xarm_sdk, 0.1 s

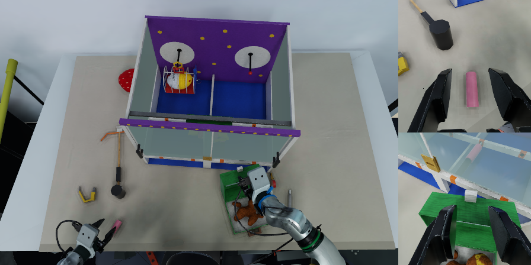R 297 -151 151, 74 32 -59, 39 -92 -1, 39. L 166 298 73, 72 -43 -55, -50 -86 1, 44. Camera 75 -10 1044, 39 1 -92, -2 -100 -1
right.set_servo_cartesian([296.9, -151.1, 151.4, -179.4, -53.9, 22.6])
right.set_gripper_position(406)
left.set_servo_cartesian([166.0, 297.9, 73.5, 179.2, -56.8, -29.7])
left.set_gripper_position(456)

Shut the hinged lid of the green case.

right.set_servo_cartesian([296.8, -151.2, 151.3, -179.4, -53.9, 22.6])
left.set_servo_cartesian([147.1, 307.9, 61.9, 179.0, -53.4, -29.7])
left.set_gripper_position(459)
